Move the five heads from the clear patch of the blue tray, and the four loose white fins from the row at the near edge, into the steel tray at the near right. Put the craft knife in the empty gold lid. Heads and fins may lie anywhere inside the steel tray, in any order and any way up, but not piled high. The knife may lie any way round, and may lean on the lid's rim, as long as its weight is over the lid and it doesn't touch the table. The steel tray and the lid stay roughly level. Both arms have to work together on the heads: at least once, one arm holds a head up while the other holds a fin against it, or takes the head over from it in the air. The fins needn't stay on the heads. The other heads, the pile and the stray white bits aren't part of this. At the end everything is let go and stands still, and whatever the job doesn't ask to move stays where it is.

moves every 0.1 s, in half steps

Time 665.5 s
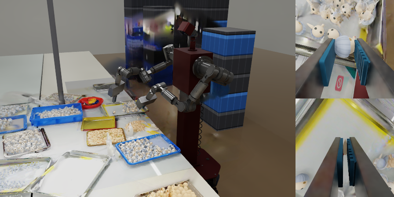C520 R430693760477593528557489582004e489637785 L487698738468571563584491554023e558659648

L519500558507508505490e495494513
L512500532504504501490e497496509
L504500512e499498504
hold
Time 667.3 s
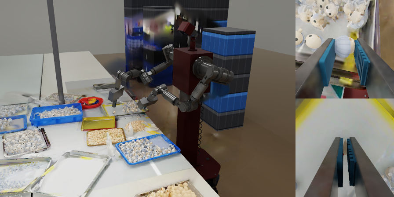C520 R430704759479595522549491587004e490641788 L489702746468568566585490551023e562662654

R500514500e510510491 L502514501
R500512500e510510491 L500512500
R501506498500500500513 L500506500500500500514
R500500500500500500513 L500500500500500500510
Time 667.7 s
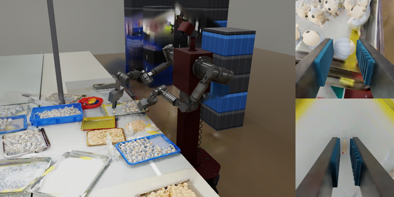C520 R430706760479595522549490586014e491643787 L489704746468568566585490551031e562662654

R500486500500500500505 L500486500
R500476500 L500476500
R500480500 L500480500
R498478499500500500528 L500480500499500502512
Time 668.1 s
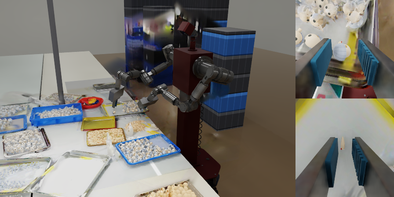C520 R431704760480595523549490587017e491642787 L490702746469568566585490551033e562662654

R500474500500500500528 L500476500500500500512
R500478500500500500509 L500478500
R500478500 L500478500
R500474500 L500474500
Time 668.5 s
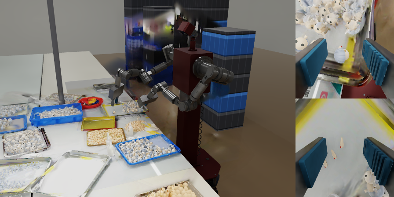C520 R431699759480595523549490586045e490640787 L490696746468568566585490551044e561661654

R498476499 L500478500
R500478500 L500478500
R500474500 L500474500
R500478500 L500476500
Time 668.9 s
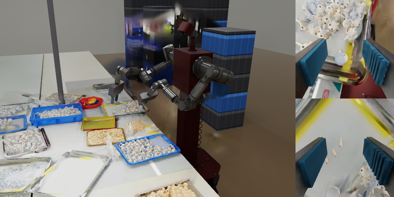C520 R431694759480595523549490586045e489638786 L489692746468568566585490551044e559660654

R498488499 L501490498
hold
Re506506496
Re506508496
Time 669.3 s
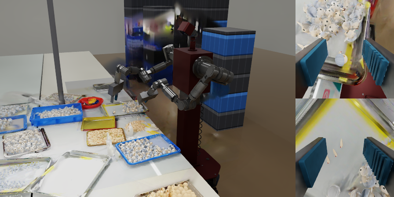C520 R430692759480595522549490586045e488638786 L489690746468568566585490551044e559659654

hold
hold
hold
hold
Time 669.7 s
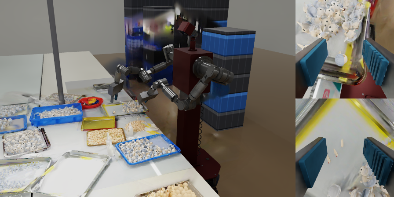C520 R430692759480595522549490586045e489638786 L489690746468568566585490551044e559659654

hold
hold
hold
hold
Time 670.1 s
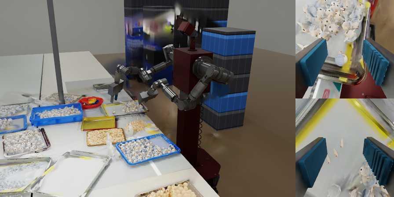C520 R430692759480595522549490587045e489638786 L489690746468568566585490551044e559659654

hold
hold
hold
hold
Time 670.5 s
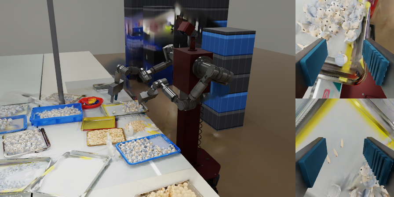C520 R430692759480595522549490587045e489638786 L489690746468568566585490551044e559659654

done
